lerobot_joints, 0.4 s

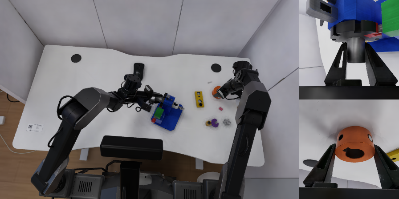R joints -9 147 -121 49 12 126, 491 -371 25, 18 19 -97, -72 69 0, 60. L joints -35 137 -75 -29 -33 81, 395 -59 93, 22 -85 -49, -65 24 -72, 26. Camera 40 -35 947, 37 2 -93, 9 -100 1
{"right_j1.pos": -8.9, "right_j2.pos": 146.9, "right_j3.pos": -121.5, "right_j4.pos": 48.5, "right_j5.pos": 12.5, "right_j6.pos": 125.8, "right_grip.pos": 65, "left_j1.pos": -35.1, "left_j2.pos": 136.5, "left_j3.pos": -75.0, "left_j4.pos": -29.1, "left_j5.pos": -32.8, "left_j6.pos": 81.5, "left_grip.pos": 28}

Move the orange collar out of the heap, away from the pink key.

{"right_j1.pos": -9.1, "right_j2.pos": 146.9, "right_j3.pos": -121.4, "right_j4.pos": 48.5, "right_j5.pos": 12.5, "right_j6.pos": 125.8, "right_grip.pos": 55, "left_j1.pos": -35.1, "left_j2.pos": 136.5, "left_j3.pos": -75.0, "left_j4.pos": -29.1, "left_j5.pos": -32.8, "left_j6.pos": 81.5, "left_grip.pos": 15}
